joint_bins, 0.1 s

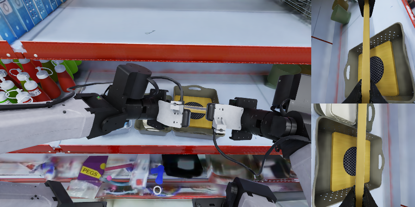R joints -18 35 38 -49 -35 -98, 214 -198 186, 71 37 -60, 67 -11 73, 7. L joints -45 74 42 4 19 64, 233 -89 184, 34 -83 -44, -67 11 -73, 7. Camera -82 -1 548, 68 -4 -73, -3 -100 2

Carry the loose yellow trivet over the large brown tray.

127 131 126 133 127 127 0 128 132 128 132 128 129 0
